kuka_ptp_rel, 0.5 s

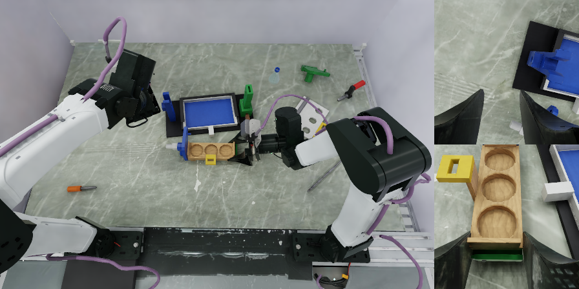R joints 22 115 36 43 -64 -33, 276 -41 24, 0 97 -25, 100 0 1, 52. L joints -23 88 66 -37 -24 -40, 351 208 143, 60 19 -78, 38 -92 6, 40. Camera 1 -1 720, 39 1 -92, 1 -100 0

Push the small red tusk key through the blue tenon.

R: GRIP(11.5)
L: PTP_REL {A1 15.61, A2 -7.37, A3 -14.93, A4 12.15, A5 -9.22, A6 -1.78}
L: GRIP(34.7)
